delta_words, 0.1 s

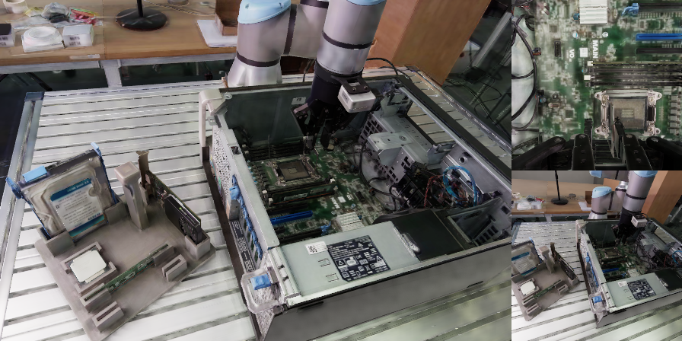R 171 410 494, 4 100 2, -95 5 -31, 25. Camera 512, 8 71 70, 99 -11 0

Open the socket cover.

R right 22 up 2 away 7 tipnear 1 tipleft 2 open 1
